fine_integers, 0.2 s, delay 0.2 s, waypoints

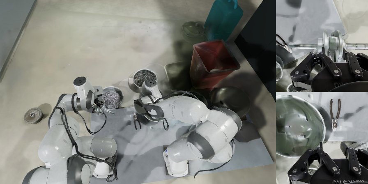R 331 -18 160, 4 13 -99, -18 98 12, 53. L 309 307 214, 3 -3 -100, 40 92 -2, 47. Camera -157 24 1217, 50 -1 -87, -2 -100 0
33075,-1840,16041,-2794,30663,1965,5331,30891,30676,21385,6318,30354,-406,4686

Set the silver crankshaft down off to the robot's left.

30925,-375,13835,-2838,30494,1272,5312,32514,36715,20973,5093,30331,-216,631
